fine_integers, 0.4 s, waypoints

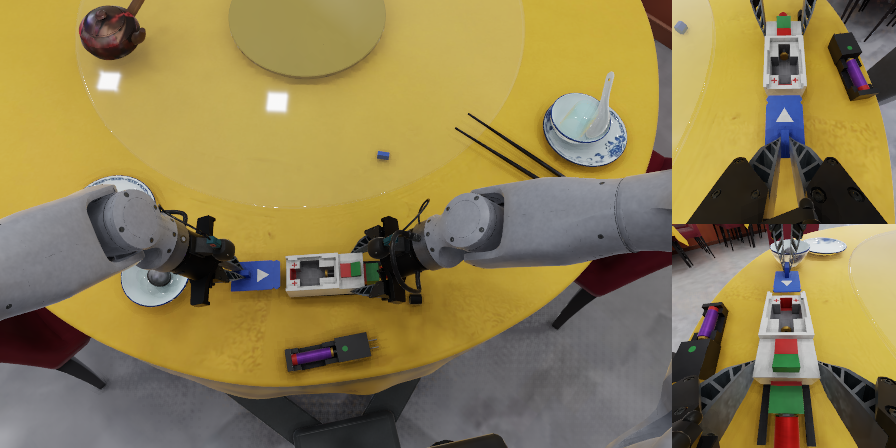R 339 -61 37, 10 68 -72, 99 -16 0, 62. L 370 137 48, -7 -47 -88, -99 16 -1, 9. Camera 104 19 856, 37 -7 -93, -19 -98 0
33890,-6088,3680,-19297,-16481,-7682,6201,37030,13673,4830,17704,-20766,4588,859

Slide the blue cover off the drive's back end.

33873,-6036,3684,-19308,-16463,-7763,4976,37161,14732,1685,18078,-21083,4104,0
